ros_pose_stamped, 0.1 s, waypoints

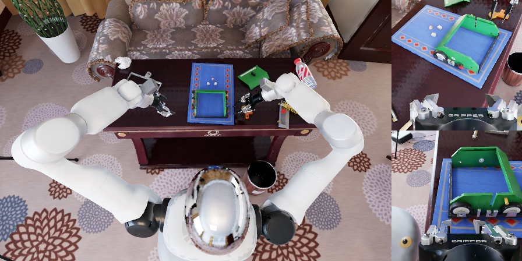R 568 -128 50, -2 67 -74, 100 4 0, 41. L 509 196 142, 38 -43 -82, -84 -53 -11, 84. Camera -84 43 1054, 46 2 -89, 6 -100 1
right_pose: {position: {x: 0.5683, y: -0.1277, z: 0.0503}, orientation: {x: -0.646, y: -0.673, z: -0.251, w: 0.259}}
right_gripper: {position: 0.0413}
left_pose: {position: {x: 0.5093, y: 0.1955, z: 0.1422}, orientation: {x: 0.828, y: -0.473, z: 0.285, w: 0.095}}
left_gripper: {position: 0.0841}

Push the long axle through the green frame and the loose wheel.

right_pose: {position: {x: 0.5680, y: -0.1280, z: 0.0476}, orientation: {x: -0.645, y: -0.674, z: -0.251, w: 0.259}}
right_gripper: {position: 0.0396}
left_pose: {position: {x: 0.5305, y: 0.2353, z: 0.1342}, orientation: {x: 0.813, y: -0.498, z: 0.291, w: 0.078}}
left_gripper: {position: 0.0740}
